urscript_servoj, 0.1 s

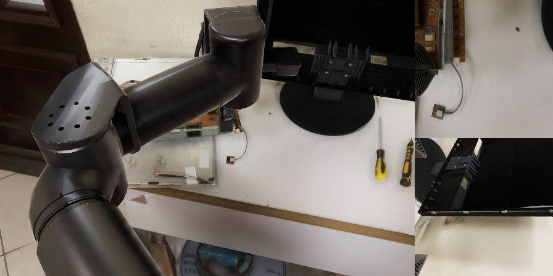R joints 27 -8 -51 -159 -33 56 36, 369 -331 211, 93 27 -26, 27 -96 -2, 103. L joints -85 28 -90 -89 -1 60 -79, 520 120 39, 0 1 -100, -100 3 0, 3. Camera 39 227 707, 56 -8 -82, -15 -99 0
servoj([0.4715, -0.1404, -0.8923, -2.7773, -0.5790, 0.9831, 0.6341]) # right
rq_move(0) # right
servoj([-1.4766, 0.4866, -1.5792, -1.5542, -0.0116, 1.0437, -1.3822]) # left
rq_move(247) # left

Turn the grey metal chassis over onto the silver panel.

servoj([-1.4745, 0.4907, -1.5773, -1.5632, -0.0117, 1.0473, -1.3783]) # left
rq_move(255) # left
